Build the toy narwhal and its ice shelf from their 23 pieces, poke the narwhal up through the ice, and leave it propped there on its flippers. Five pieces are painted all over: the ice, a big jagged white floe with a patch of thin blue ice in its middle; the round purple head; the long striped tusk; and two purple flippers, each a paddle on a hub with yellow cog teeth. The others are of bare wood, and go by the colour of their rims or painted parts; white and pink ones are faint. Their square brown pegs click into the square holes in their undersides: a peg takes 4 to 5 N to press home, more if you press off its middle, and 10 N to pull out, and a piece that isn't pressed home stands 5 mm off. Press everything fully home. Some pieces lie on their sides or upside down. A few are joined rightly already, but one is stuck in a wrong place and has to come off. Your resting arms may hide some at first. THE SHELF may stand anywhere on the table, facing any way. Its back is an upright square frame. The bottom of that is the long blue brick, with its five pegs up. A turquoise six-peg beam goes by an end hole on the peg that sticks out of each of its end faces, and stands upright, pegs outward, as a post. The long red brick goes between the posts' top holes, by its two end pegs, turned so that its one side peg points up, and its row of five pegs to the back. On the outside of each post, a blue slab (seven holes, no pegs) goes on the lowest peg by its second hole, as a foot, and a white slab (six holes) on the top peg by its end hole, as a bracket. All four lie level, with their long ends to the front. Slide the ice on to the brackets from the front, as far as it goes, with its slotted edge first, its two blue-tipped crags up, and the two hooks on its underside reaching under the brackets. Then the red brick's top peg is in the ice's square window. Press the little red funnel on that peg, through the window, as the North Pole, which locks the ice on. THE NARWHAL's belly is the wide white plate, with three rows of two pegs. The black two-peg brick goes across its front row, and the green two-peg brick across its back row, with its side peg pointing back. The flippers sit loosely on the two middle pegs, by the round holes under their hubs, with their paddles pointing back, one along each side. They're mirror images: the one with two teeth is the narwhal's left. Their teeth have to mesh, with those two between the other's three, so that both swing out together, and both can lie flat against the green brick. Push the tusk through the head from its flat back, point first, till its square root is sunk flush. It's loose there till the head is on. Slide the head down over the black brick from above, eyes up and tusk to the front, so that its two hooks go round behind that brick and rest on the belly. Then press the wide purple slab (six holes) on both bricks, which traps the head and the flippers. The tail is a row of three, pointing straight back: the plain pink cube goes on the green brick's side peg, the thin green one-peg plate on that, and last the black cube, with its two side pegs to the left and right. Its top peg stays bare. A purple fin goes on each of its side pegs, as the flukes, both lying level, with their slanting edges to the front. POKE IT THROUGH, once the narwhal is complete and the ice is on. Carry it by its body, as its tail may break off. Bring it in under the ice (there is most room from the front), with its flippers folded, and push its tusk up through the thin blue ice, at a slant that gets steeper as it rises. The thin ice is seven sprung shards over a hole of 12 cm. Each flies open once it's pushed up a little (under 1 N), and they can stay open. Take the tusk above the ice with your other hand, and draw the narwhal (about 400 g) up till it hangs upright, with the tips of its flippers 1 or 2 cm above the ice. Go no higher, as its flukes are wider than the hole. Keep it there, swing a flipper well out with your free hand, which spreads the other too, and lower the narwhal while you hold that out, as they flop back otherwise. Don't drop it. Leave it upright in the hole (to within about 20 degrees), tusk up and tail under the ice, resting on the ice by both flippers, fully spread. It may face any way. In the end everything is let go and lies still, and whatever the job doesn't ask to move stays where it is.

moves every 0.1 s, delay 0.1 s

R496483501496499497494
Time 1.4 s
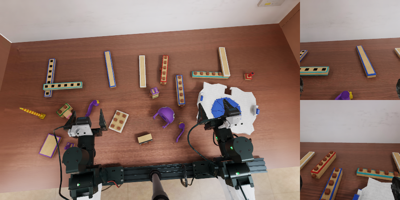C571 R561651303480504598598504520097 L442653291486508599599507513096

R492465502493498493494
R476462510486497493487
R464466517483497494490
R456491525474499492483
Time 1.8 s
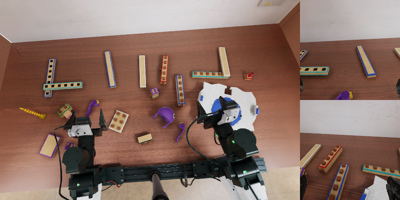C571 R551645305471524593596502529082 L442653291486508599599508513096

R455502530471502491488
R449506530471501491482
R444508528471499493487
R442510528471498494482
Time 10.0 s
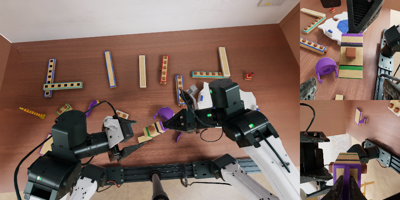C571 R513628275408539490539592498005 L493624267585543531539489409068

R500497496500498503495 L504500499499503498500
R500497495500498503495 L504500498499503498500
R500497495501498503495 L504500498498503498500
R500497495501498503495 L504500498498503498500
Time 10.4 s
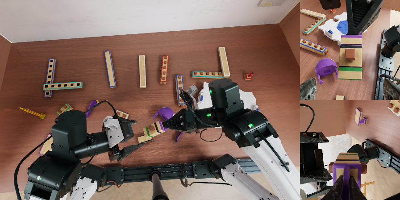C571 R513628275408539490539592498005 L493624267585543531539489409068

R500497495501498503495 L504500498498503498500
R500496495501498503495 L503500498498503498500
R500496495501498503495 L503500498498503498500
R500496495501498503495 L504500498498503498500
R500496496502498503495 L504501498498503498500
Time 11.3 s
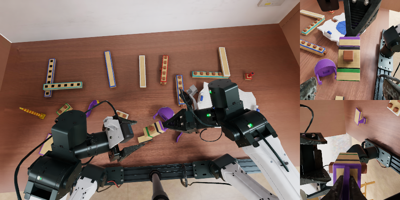C571 R513629275408538490539592498005 L493624267585542530538489408068

R501482484506493508495 L503501498498502499500
R500491491504495505495 L503501499498502499500
R499498498501498502495 L503501499
R499501500499499500495 L503501500
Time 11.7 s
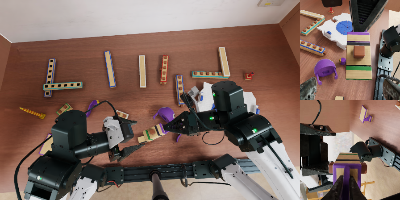C571 R513626272407535489535594502005 L493624267585542530538489408068

R499503502499500499495 L502501500
R499504504498501499495 L502501499
R500504503498501499495 L503501499
R500502501 L503501499498502499500
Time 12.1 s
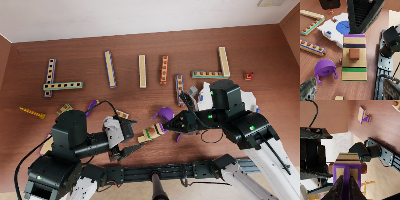C571 R513628274408536489537593499005 L493624267585543530538489408068

L502501499
L502501499
L503501499
L503501499
L502501499
L502501499
L503501499
R500498499 L503501499
R500498499 L502501499
R500498499 L502501499
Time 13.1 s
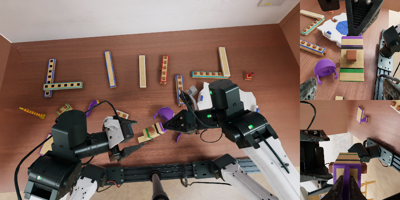C571 R513628274408537489537593498005 L493624267585543530538489408068

R500498499 L502501499
L503501499
L503501499
L502501499
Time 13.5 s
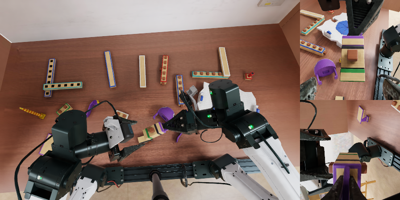C571 R513628274408536489537593498005 L493624267585543530538489408068

L502501499
L502501499
L512507503497500499500
L520512507496498499500
L522518509493495500500
L512517508491493501500
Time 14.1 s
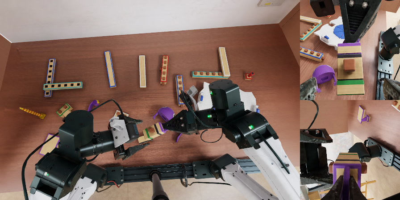C571 R513628274407536488537593499005 L499625268587540528534491406068

L509515509492493501500
L510512509495494501500
L511511507496496501500
L509511507495496501500
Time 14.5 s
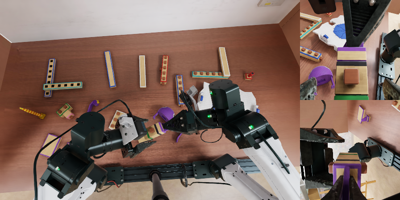C571 R513628274407536489537593499005 L502628270586541529537488408068

L508509507496496501500
L508508506497497501500
L506507504497497500500
L504505501498499500500
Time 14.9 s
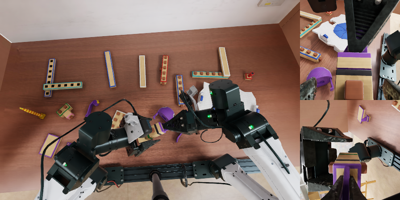C571 R513628274407536488537593499005 L505630271586541530538487409068

L503503498499502500500
L503501498
L503501497500503500500
L503501497
L503501497
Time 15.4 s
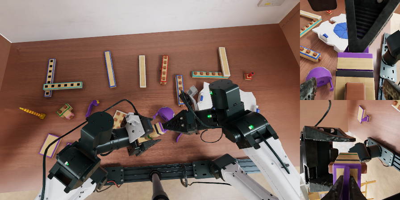C571 R513628274407536489537593499005 L505630271586542530538487409068

L503501497
L503501497
L503501497
L503500498
L502500499
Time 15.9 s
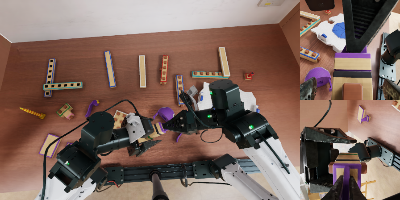C571 R513628274407536489537593499005 L506630270586542528537486408068

hold
hold
L500499500500500499460
L500499500500500499460
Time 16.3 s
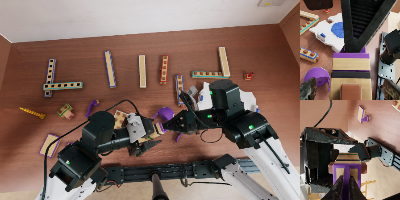C571 R513628274407536489537593499005 L506630270586542528536486408047

L500500500500500500460
L500500500500500500469
L500500500500500500469
L500500500500500500470
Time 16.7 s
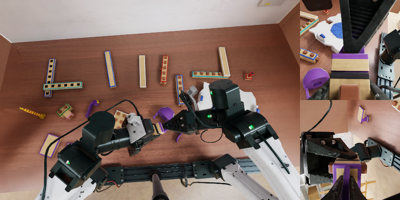C571 R513628274407536489537593499005 L506630270587542528536486408031

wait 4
R504494506504502499495 L495507501498497502490
R507488512507505498495 L490514501496495504490
R506488511507504498495 L490514501496495504490
R507485517510506499495 L487519502496494506490
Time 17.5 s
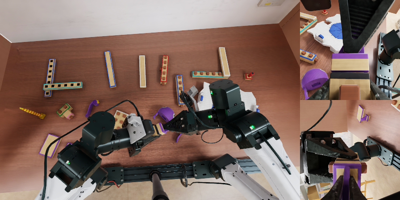C571 R513627273408537488538593499005 L506630270587541527535486407031

R509483520512508499495 L484524503494492507490
R509483520512508499495 L484525504494492508490
R509483520511508499495 L485526504493492508490
R504486512509504500495 L491517503496495505490
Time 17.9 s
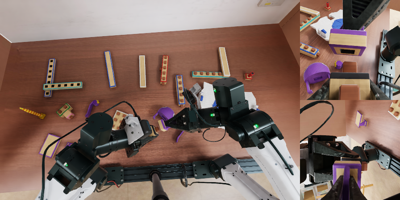C571 R515624277408538495538593504005 L503635269584547527539483409031

R502499504502501500495 L496500505501497500490
R502504501498500499495 L497496503502499499490
R502506499496499499495 L499493502503500498490
R501508497494498499495 L500491500504501497490
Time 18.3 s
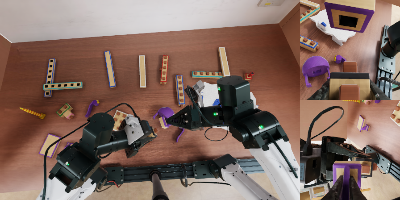C571 R515623276408538495537593505005 L503635269584547528539483410031

R501508497494497500495 L501488500504502496490
R501509496493497500495 L501488499504503496490
R501508497494497500495 L500488499504502496490
R500507499495499500495 L500490500503501497490
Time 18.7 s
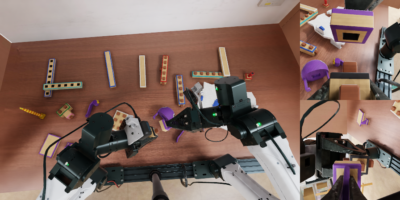C571 R515625275408537490537593502005 L504634269586544526536485408031

R501506501497500500495 L499491500503500498490
R501506501497500500495 L498493501502499498490
R501506501497501499495 L498493501502499498490
R501506501497501499495 L498493501
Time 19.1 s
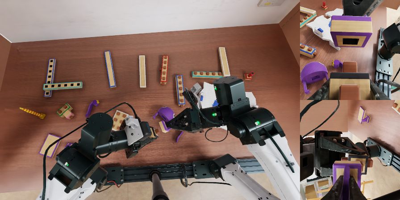C571 R515625274408537488537593502005 L504633268586543526535485408031

R501507502497501499495 L498494502
R501506502497501499495 L498494502
R501507502497501499495 L498494502
R501507502497501499495 L498494502
R501507502497501499495 L498494502
R501506502497501499495 L498494502
R501507502497501499495 L498495502
R501506502497501499495 L499496501
R501506502497501499495 L500496501
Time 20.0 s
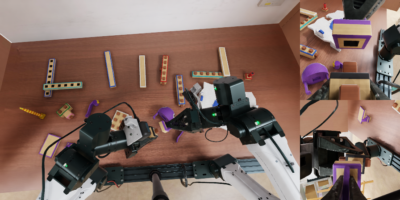C571 R515625274408537488537593502005 L503632269587542527536485408031

R501506502497501499495 L500497500
R501506502497501499495 L500497500
R501506501497501499495 L500497500
R501504501 L500497500
R500502501 L500497501
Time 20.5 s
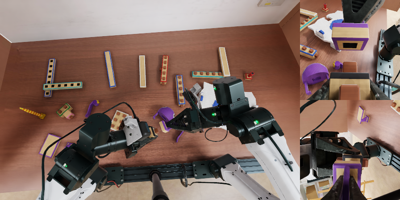C571 R515626275408537488537593500005 L503632269587542527536486408031

L500497501
L500497501
L500497501
L500497500
L500497501
L500497501
L500497501
R503490501502500502495 L495497499501499500490
R505480503506499505495 L490497498501497499490
R503486498512498504495 L492491502494494498490
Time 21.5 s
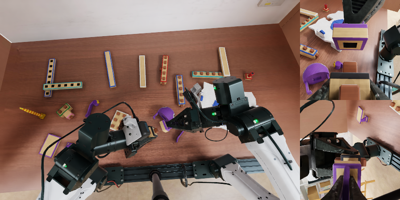C571 R516626275408537489537593497005 L502632269586542528537485408031

R499493494520496502495 L497487506487493497490
R499498492525497501495 L499489507478490497490
R499503493526498499495 L498496508471488497490
R499505496529498499495 L495502507464486497490
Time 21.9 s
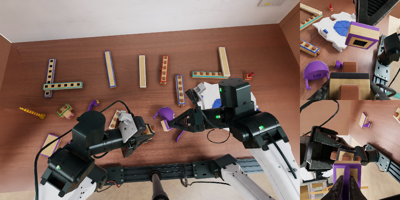C571 R516624274406534495533593518005 L501629271585545529544471415031

R498505497531499498495 L495502508461484496490
R499506498533499498495 L495501507459483495490
R499505499534500498495 L496500506458483494490
R499506500534500498495 L495499506458482494490
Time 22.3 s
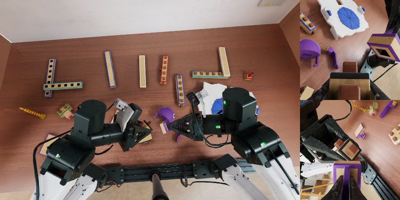C571 R516625273405532504530583548005 L498630274581553523556439443031

R499506500534500498495 L496499506458482494490
R499505501534501498495 L496498506458482495490
R499504502535501498495 L496498507458483495490
R499504502535501498495 L496498507459483494490
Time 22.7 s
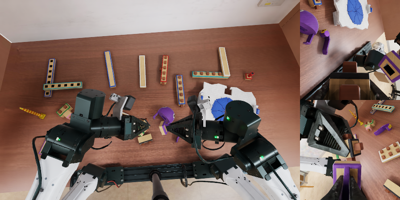C571 R515625272405527513527562574005 L496631277580558514560421487031

R500504503535502498495 L497499507459482494490
R500505504535502498495 L497498506459482494490
R499503504536502499495 L497497507459482495490
R499503503536502499495 L496498507458482495490
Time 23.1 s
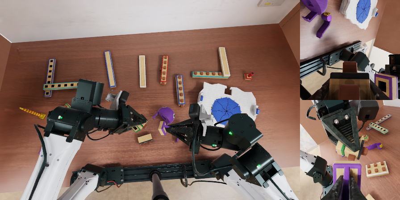C571 R514626272404518520525533591005 L494633280581559504554423533031

R499503503536502499495 L497498508458482495490
R499502503536503498495 L497498508459482495490
R499502503535503498495 L498498509459482495490
R499501504533503499495 L499497508461483495490
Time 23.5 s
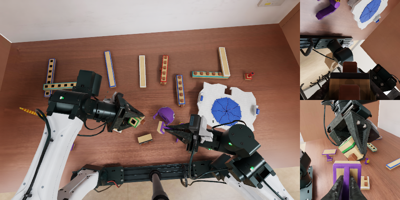C571 R513627272403508524524500597005 L491634284583555495542443571031

R500501504531503499495 L501496507463484495490
R493507507522502497495 L506501500467488496490
R487512510514502496495 L511507494470491497490
R485512511507502496495 L513501488479495497490
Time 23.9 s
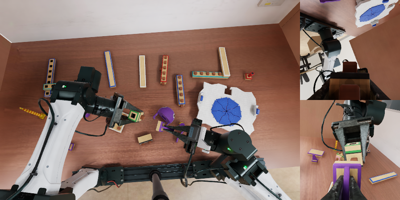C571 R511628274403500525524476594005 L491634286587549491529467590031

R488512510503503496495 L514496484487497498490
R494504506501503499495 L511499488492499498490
R498501504500503500495 L507503491493500499490
R499500503499503501495 L504507494492501500490
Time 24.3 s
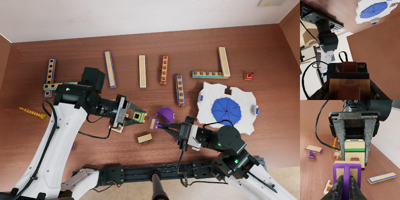C571 R508631276403503525524475594005 L494633284588547490526471592031

R499500502 L503508495493501500490
L503508495494501500490
L503507495494501500490
L503506495494501500490
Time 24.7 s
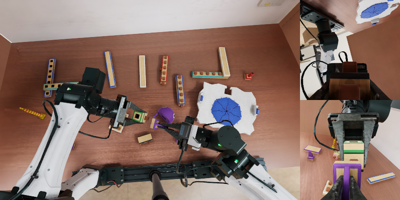C571 R508630276403503526524475594005 L494634284588547489526472592031

L503506495494501500490
L503506494494501500490
L503506494495501500490
L503506494495501500490
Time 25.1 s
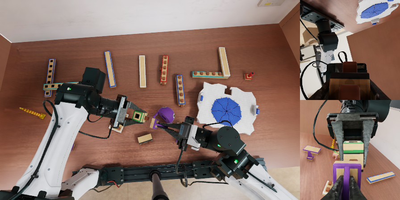C571 R508631276404503527526476593005 L494634284588547489526472593031

L503506494495501500490
L503506494494501500490
L503506494494501500490
L502505496495501500490
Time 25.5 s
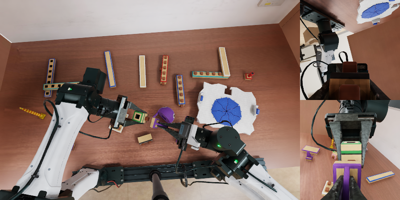C571 R508631276404503528527476593005 L495634284588547488527473593031

L502505496495500500490
L502505496496500500490
L502504496496500500490
L502503496496501499490
L501503496496501499490
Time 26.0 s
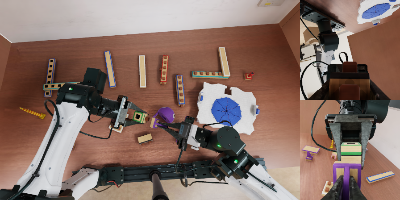C571 R508631276404503528527476593005 L495635284588547488526474593031

L502503496496501499490
L502503497497501500490
L501503497497501500490
L501503496497501500490
L501503497
L501503497497501500490
L501503497497501500490
L501503497497501500490
R500501500498500500495 L504502495494500501490
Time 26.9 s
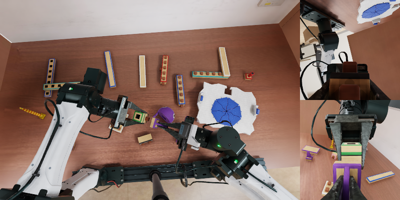C571 R508631276404503528527476593005 L495635284588547488526475593031

R500501501497500500495 L506500495492498501490
R500501501497500500495 L505499496492498501490
L502499497495498501490
L501499498499500500490
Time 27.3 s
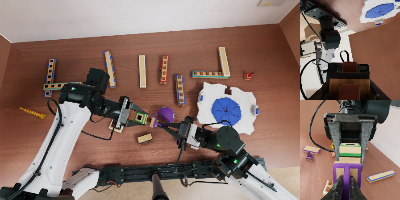C571 R508631276404503528527477594005 L496635283587546485526480594031

L501499498
L501499498
L501499498
hold
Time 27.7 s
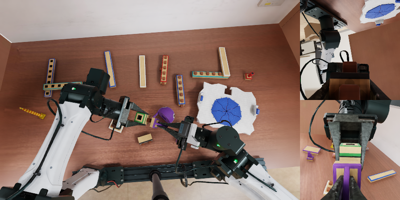C571 R508631276404503528527478594005 L496635283587546485526480594031

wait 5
R500498500
R500498500
hold
R500498500
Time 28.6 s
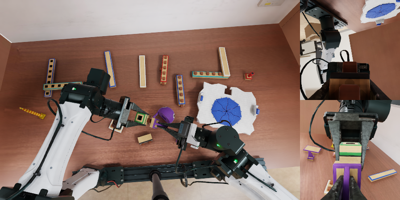C571 R508631276404504528526479594005 L496635282587546485527480594031

hold
R500498500
R500498500
L502501498
R500499500499500501495 L503500497499502500490
L502500498
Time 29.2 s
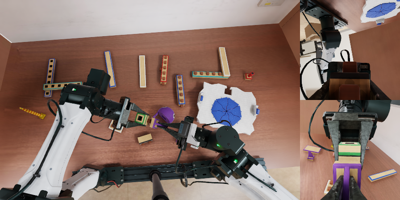C571 R508631276404504528526479594005 L497635282587546484527480594031

hold
L501500502
L501500502
L501500502
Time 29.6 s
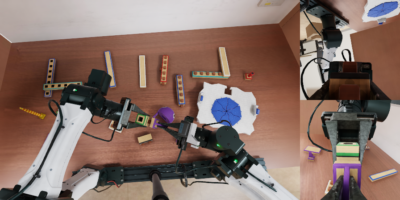C571 R508631276404504528526480594005 L497635281587546484528480594031

L500500502
L500500502
L500500503
L500500503
L500500502
L500500503
L500500503
L500500503
L500500502
L501500502
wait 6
